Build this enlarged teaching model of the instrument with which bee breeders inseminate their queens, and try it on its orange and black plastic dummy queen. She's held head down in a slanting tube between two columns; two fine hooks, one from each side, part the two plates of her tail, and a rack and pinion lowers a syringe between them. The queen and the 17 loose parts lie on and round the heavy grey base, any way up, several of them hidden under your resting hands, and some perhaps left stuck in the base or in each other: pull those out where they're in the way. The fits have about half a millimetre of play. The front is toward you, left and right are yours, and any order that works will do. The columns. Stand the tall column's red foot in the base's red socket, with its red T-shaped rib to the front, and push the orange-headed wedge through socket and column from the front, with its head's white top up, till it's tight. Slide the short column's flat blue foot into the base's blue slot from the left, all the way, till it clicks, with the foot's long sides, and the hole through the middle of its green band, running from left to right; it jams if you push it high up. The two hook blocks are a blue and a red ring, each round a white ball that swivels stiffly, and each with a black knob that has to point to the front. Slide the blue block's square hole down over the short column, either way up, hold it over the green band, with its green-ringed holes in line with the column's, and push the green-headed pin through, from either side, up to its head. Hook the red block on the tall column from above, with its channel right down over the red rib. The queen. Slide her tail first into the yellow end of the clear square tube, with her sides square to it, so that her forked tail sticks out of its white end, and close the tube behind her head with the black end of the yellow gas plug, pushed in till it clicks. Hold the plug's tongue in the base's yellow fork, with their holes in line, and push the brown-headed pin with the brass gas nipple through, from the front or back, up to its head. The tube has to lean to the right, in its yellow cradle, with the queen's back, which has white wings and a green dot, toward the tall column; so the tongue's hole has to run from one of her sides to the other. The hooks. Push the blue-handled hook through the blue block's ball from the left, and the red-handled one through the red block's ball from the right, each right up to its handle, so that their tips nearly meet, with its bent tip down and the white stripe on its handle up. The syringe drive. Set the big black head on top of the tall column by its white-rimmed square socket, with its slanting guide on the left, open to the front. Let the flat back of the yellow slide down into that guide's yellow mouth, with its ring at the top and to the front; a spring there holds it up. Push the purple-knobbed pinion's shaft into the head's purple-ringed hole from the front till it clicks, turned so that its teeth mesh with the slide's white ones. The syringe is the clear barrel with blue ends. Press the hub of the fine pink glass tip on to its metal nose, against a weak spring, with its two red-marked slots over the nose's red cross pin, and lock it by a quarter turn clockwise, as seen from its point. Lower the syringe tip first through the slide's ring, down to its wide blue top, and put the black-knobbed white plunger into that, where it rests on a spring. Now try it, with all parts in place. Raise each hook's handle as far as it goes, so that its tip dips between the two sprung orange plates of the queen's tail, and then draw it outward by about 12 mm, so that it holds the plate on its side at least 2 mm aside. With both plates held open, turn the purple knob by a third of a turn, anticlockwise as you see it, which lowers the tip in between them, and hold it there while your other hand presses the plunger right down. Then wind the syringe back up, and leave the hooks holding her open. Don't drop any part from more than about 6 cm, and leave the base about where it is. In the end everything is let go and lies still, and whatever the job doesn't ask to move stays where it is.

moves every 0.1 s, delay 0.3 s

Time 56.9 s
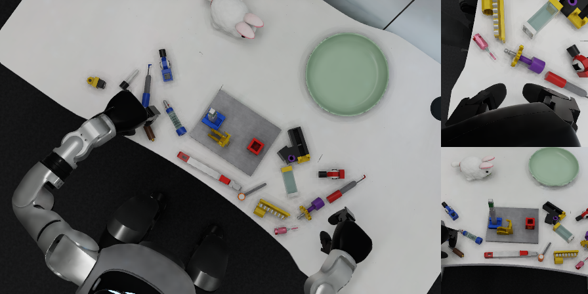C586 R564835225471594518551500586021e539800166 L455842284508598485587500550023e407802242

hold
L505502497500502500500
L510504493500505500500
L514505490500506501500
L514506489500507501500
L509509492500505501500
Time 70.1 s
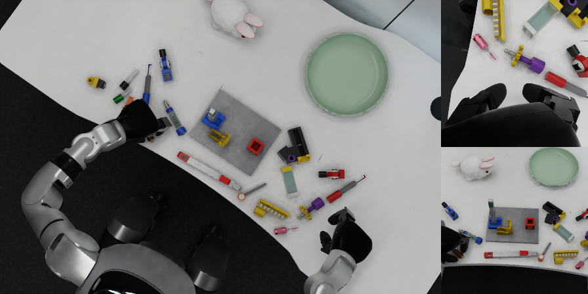C586 R564835225471594518551500586020e539800166 L461850280507598484593499538024e411805242

L500502498
L500502499
L500502499
L500502498
L500502498
L500502498500500501474
L499502499500500501474
L500501498500500500483
L500501498499500499488
L500500499499500500488
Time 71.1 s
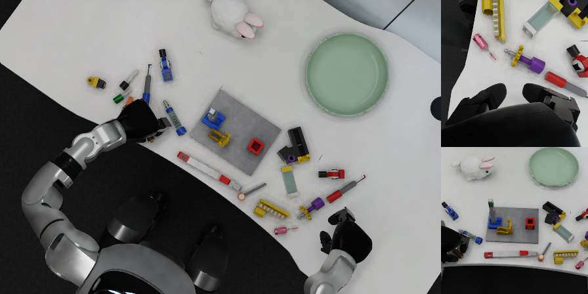C586 R564835225471594518551500586020e539800166 L461850280506599484593500538015e411805242

L500501499499501500488
hold
hold
hold
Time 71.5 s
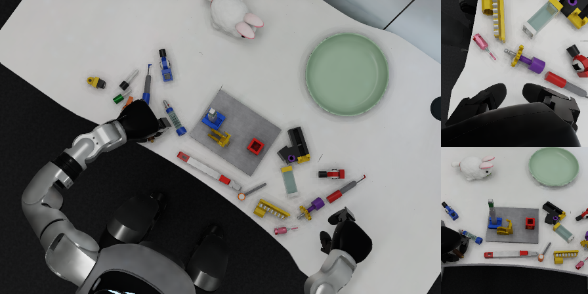C586 R564835225471594518551500586020e539800166 L461850280507599484593500538015e411805242

hold
L500493499
L500485499
L503483502501492499490
